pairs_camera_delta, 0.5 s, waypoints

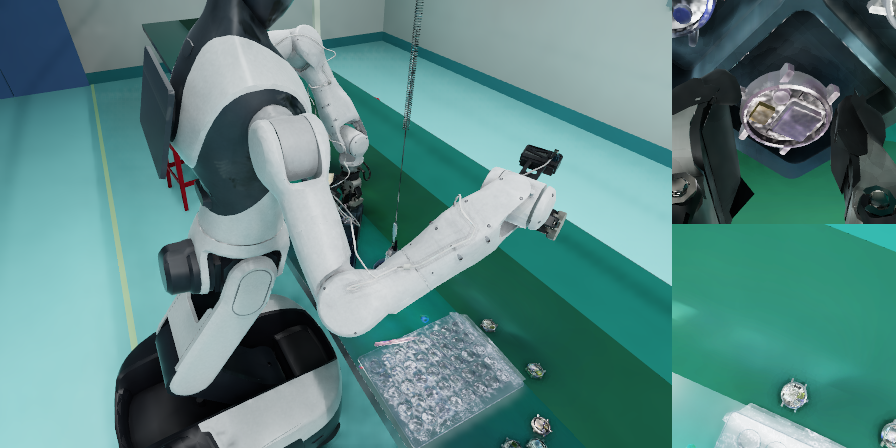R 409 -17 862, 50 8 86, 78 39 -49, 120. L 51 -73 1453, 0 79 62, -62 -48 62, 34. Camera 886, 0 -78 -62

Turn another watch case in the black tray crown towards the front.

L: position x=+0 y=-4 z=+1 rotation rx=+0.5 ry=+46.0 rz=+36.5 grip=-4
